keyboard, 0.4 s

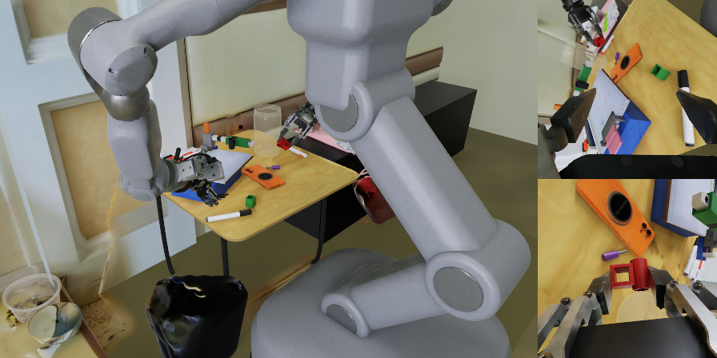R 53 621 1401, -61 78 -15, -79 -61 6, 42. L -124 572 1053, 48 43 77, 23 78 -58, 88. Camera 713, 0 48 88, 100 0 0

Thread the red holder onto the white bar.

R> a16 r9 s24 i14 q9 j4 x42
